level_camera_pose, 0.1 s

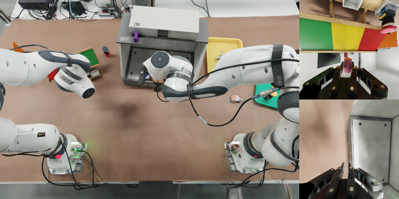R 40 877 423, 2 98 18, 14 -18 97, 14. L -518 829 576, -59 24 77, -79 2 -61, 28. Camera 1042, -1 94 35, 100 1 0
R510719356502598518514482597014 L371707394441524577421502439028

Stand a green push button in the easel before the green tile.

R519712351499599515531486594015 L377700385436518575424500436000
